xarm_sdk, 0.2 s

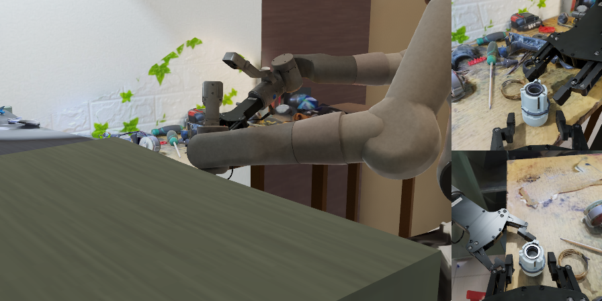R 535 161 61, 29 83 -48, 94 -33 -1, 45. L 529 205 25, 55 -80 -24, -82 -57 0, 53. Camera -165 1258 326, 51 -83 -23, -85 -53 0
right.set_servo_cartesian([535.2, 160.6, 60.9, -178.4, -61.1, 69.1])
right.set_gripper_position(545)
left.set_servo_cartesian([529.3, 205.4, 24.8, 179.9, -76.0, -55.3])
left.set_gripper_position(644)

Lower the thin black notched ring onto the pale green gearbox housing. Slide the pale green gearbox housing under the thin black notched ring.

right.set_servo_cartesian([533.1, 145.6, 88.2, -179.3, -58.2, 69.7])
right.set_gripper_position(541)
left.set_servo_cartesian([518.7, 220.3, 35.9, 180.2, -76.0, -55.7])
left.set_gripper_position(643)
